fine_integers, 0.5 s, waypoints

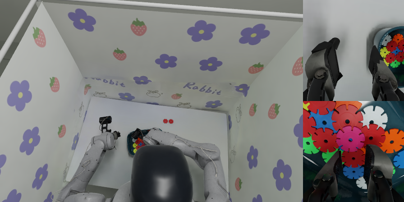R 382 39 18, 8 12 -99, 83 -56 0, 30. L 401 251 160, 45 -3 -89, 18 -98 12, 37. Camera 60 16 1337, 44 1 -90, 5 -100 1
38169,3868,1758,-27056,-14386,-1985,3010,40127,25127,16031,29668,3141,7005,3684

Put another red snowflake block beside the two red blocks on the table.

38049,3672,4735,-27070,-14391,-1962,2628,40121,25114,16032,29674,3143,6999,3784
